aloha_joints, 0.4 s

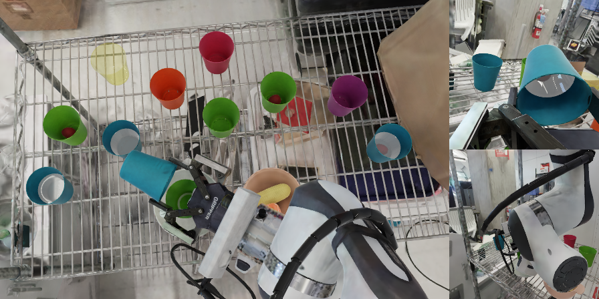R joints -27 46 17 -112 100 118 5, 668 91 159, 55 82 -17, 83 -50 26, 75. Camera 531 -2 855, 25 -2 -97, -8 -100 0
[-0.469, 0.800, 0.298, -1.951, 1.738, 2.052, 0.094, 0.85]

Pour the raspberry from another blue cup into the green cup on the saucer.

[-0.535, 0.923, 0.307, -1.927, 1.759, 1.882, 0.006, 0.39]
